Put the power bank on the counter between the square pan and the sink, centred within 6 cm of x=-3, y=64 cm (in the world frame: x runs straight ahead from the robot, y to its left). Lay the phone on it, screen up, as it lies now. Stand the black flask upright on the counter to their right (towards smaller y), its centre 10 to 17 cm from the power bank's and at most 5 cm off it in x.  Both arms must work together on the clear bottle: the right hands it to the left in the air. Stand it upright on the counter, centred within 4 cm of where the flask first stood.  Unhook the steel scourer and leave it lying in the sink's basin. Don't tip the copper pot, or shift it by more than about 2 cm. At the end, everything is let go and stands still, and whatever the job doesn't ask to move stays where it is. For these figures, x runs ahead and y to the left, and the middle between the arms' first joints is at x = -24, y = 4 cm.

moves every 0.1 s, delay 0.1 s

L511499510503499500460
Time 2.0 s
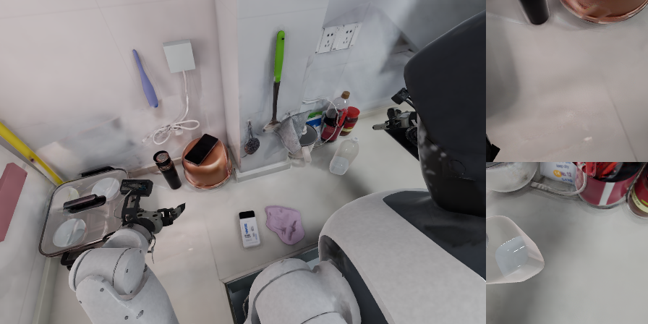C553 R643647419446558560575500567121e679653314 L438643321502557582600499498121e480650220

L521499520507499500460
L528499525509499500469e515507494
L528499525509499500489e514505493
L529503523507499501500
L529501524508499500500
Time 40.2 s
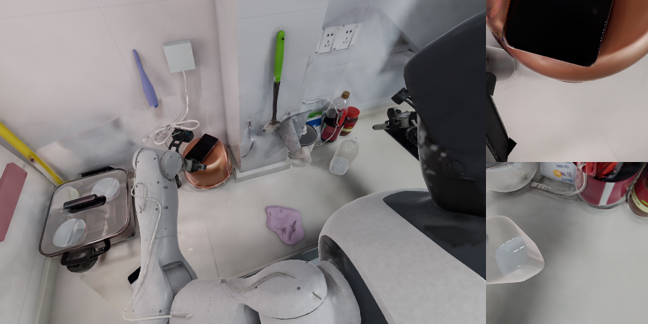C553 R643647419446558560575500567121e679653314 L449660374516580558597499475097e457632264

L504465554502514500500
L506465554502514500500
L504477532501508499500e509469537
L503490512e501484510
L498501500
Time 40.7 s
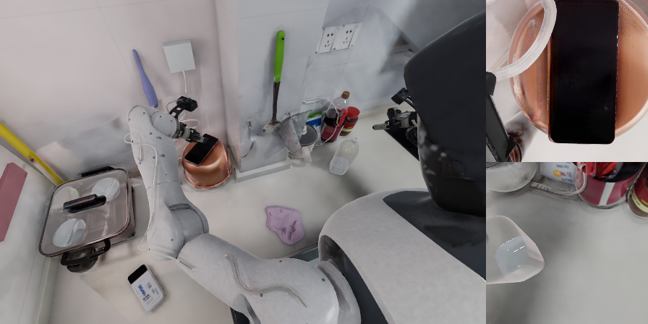C553 R643647419446558560575500567121e679653314 L451646395528578555589500455097e461619290

hold
hold
hold
L504510503499501502500
L506521505497501504500
L510528506496501505500
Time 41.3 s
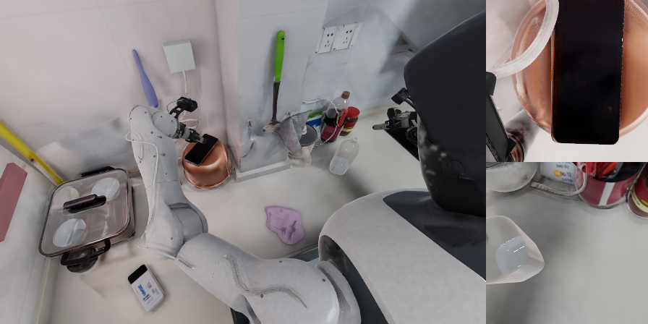C553 R643647419446558560575500567121e679653314 L451648396526580554589501455097e461618290

L511529506496501505500e503499504
L508518504497501503500e499495501
L503515501497501502500
L501515502499501502500
L504518502
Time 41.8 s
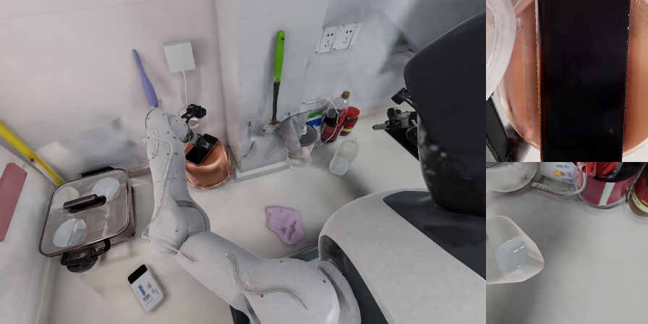C553 R643647419446558560575500567121e679653314 L454658398522584550589504454097e462619292

L504513501498501501500
L502511500
L501509500e498498498
L501509500e497498497
L499508499
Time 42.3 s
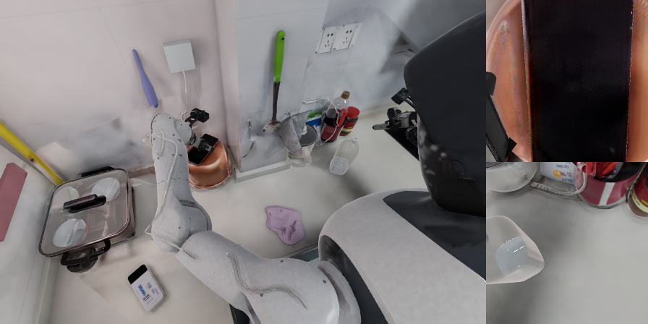C553 R643647419446558560575500567121e679653314 L455664399522584549588505453097e463619293

L500506500
L500507500
L501508499
L502509499
L502506500
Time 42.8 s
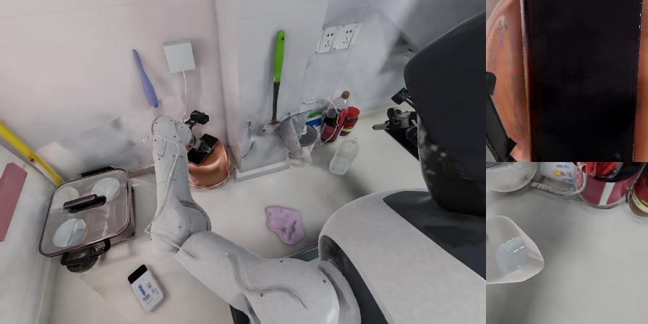C553 R643647419446558560575500567121e679653314 L455666399521585549588505453097e463619292

L502504500
L502503500
L501502499
L501502499
L501502500
hold
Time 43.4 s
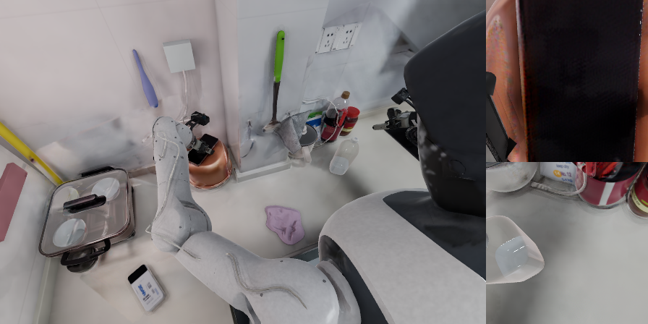C553 R643647419446558560575500567121e679653314 L455668399521585549588505453097e463620292

hold
hold
hold
L500500500500500500460
L500500500500500500460
L499501499500499501460
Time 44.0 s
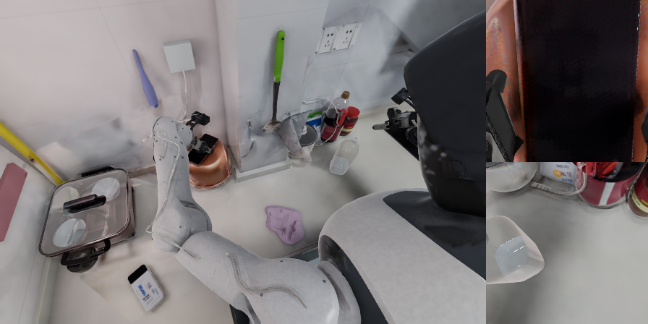C553 R643647419446558560575500567121e679653314 L456667399522584549588505453082e463620292

L499502498500499501460
L499502498499500500460
L499502499499500500460
L499502499
L499502499
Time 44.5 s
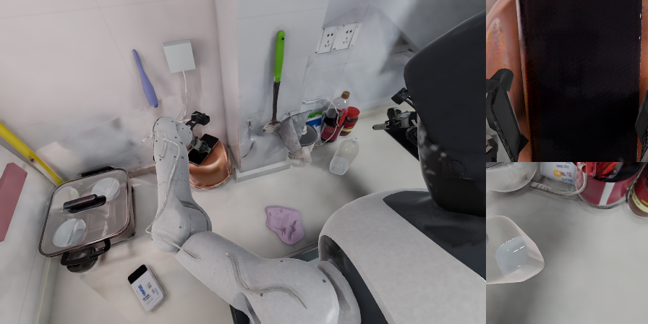C553 R643647419446558560575500567121e679653314 L456667399522584549588505453079e462620292

L499502499
L499502499
L499502499
L499502499
L499502499
L499502499
L499502499
L499502499
L499502499
L499502499
L499502499
L500482490500498501490
L502462482500496501490
L502465475502493500490
L503482471502491500490
L502498464500490500490
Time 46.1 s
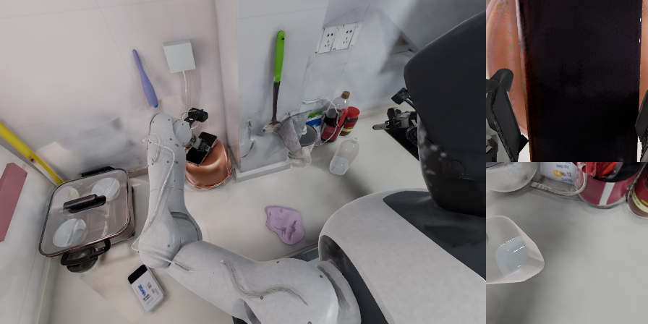C553 R643647419446558560575500567121e679653314 L456658391517585550592505461079e457619283

L503497465501490500490
L502497464502490500490
L503497465502491500490e487489457
L501499465501491501490e489486459
L499500465500490501490
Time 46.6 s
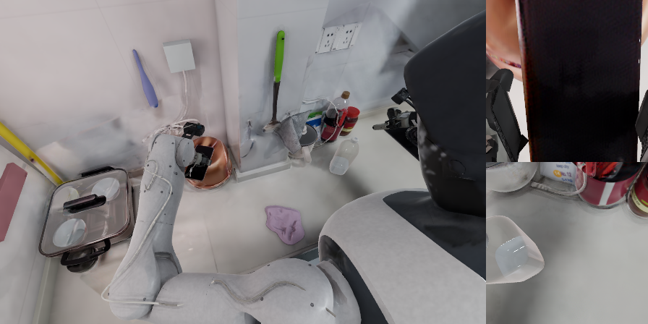C553 R643647419446558560575500567121e679653314 L456659372507585552598505479079e450619262

L498503465500490500490
L495502466501490500490
L493505466501490501490
L492506467501491501490
L490508468500492501490
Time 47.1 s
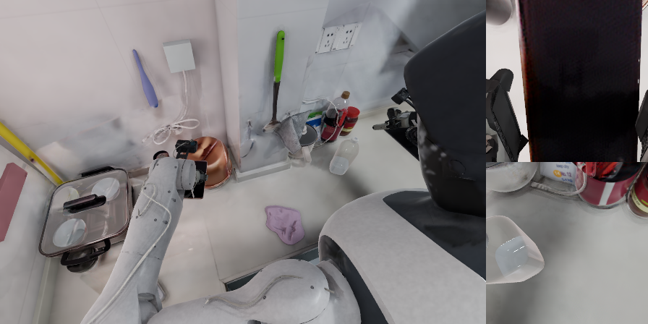C553 R643647419446558560575500567121e679653314 L453662355497585553600505498079e448610244

L488509468500491501490
L487511469501491501490
L486513469500492501490
L485514470499492500490
L484513471499491500490
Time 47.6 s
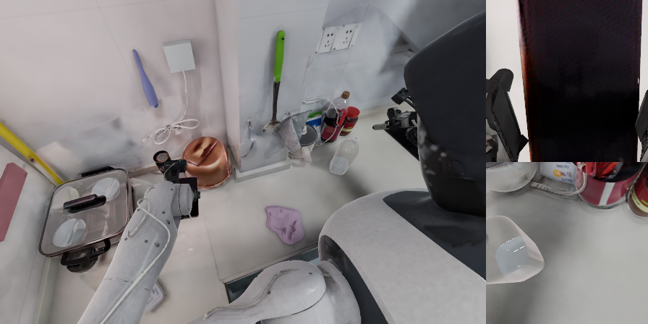C553 R643647419446558560575500567121e679653314 L446669340489585552599505513079e450594231

L484513471500491501490
L485513471500492501490
L486514470500492500490
L485513471500491500490
L484513470499491501490
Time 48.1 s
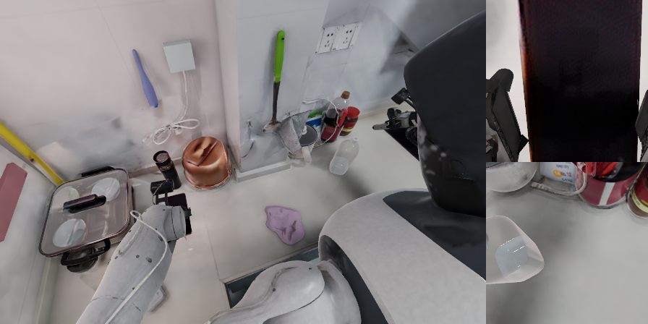C553 R643647419446558560575500567121e679653314 L438676325481585550596504528079e454583225

L485513471500492501490e506481498
L485513471500492500490e506483500
L485514470499491500490
L484513471500491501490
L484513472500491501490
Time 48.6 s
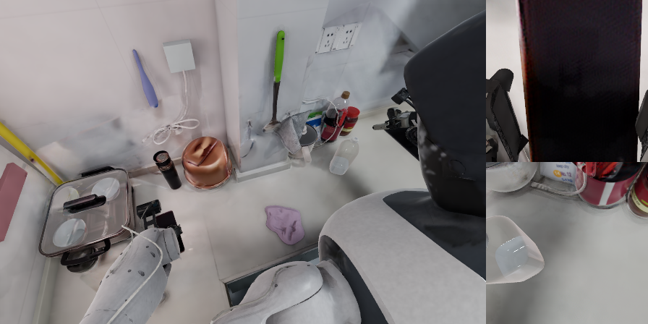C553 R643647419446558560575500567121e679653314 L429684311474585546590505543079e456576224

L484513471500491500490
L484513472500492500490
L484513471500492501490
L484513471500491501490
L484513471500491500490
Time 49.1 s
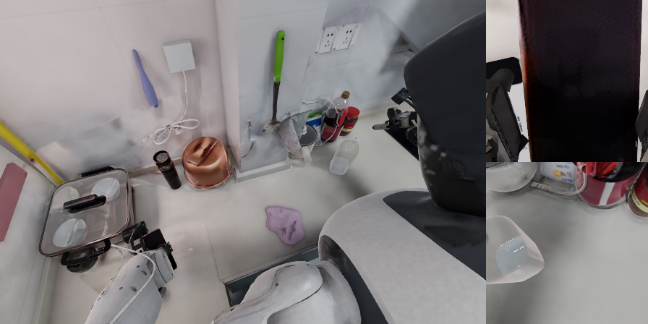C553 R643647419446558560575500567121e679653314 L421691296467585542583505556079e457575224

L484513472500491500490
L484514473500492501490
L486515474500492501490
L488517477500494500490
L491517483500496500490
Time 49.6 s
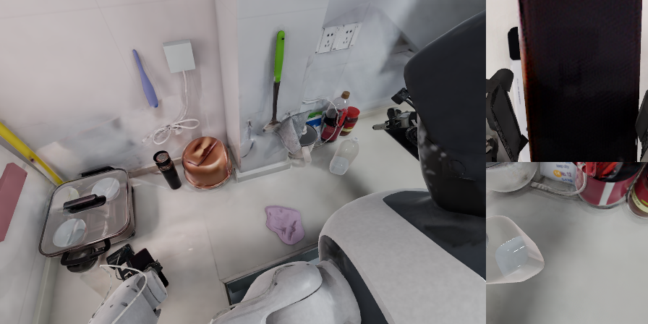C553 R643647419446558560575500567121e679653314 L413699282461585536574505567079e456576224

L493515488500497500490
L497508495
L497507497
L497508498
L498508497
